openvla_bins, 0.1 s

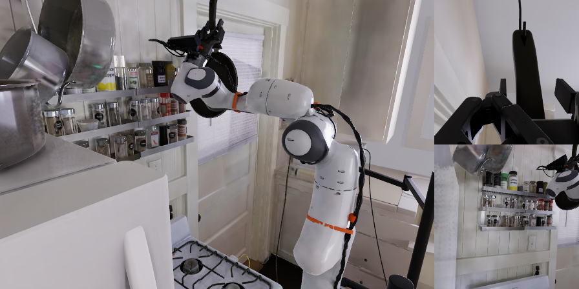R -8 -471 1045, 38 -90 23, 77 17 -61, 58. Camera 837, 0 -96 -28

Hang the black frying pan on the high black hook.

128 128 128 128 128 128 165
